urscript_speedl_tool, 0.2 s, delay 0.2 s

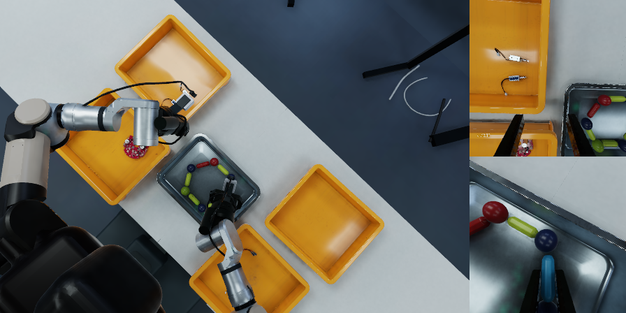R -23 1163 -74, 13 85 50, 97 0 -25, 16. L -195 1040 177, 18 97 19, 73 0 -69, 54. Camera 1190, 0 100 5, 100 0 0

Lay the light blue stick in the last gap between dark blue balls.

speedl(in_tool([0.002, 0.002, 0.002, 0.01, 0.01, -0.01]), a=5) # right
rq_move(110) # right
speedl(in_tool([0.000, 0.000, 0.000, 0.00, 0.00, 0.00]), a=5) # left
rq_move(0) # left
